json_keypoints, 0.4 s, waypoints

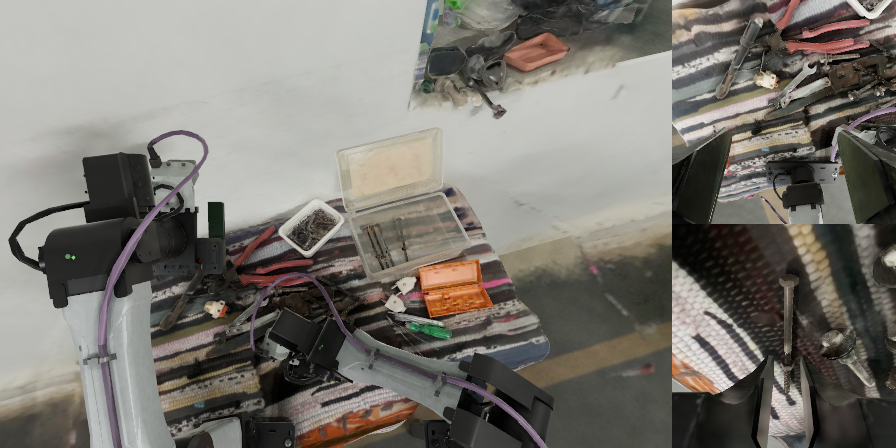R 144 61 30, 3 20 -98, 98 -18 0, 22. L 275 272 308, 49 1 -87, -2 -100 -2, 87. Camera 50 38 875, 44 1 -90, 0 -100 -1
{"right": {"points": [140.1, 36.5, 147.3, 123.4, 64.5, 29.9, 164.7, 56.8, 29.7]}, "left": {"points": [216.6, 271.8, 412.9, 273.7, 219.0, 307.1, 275.8, 326.0, 308.9]}}

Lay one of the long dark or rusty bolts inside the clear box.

{"right": {"points": [140.2, 36.7, 129.1, 124.0, 65.3, 11.8, 164.8, 57.4, 11.6]}, "left": {"points": [216.5, 271.8, 412.9, 273.7, 218.9, 307.1, 275.8, 325.9, 308.9]}}
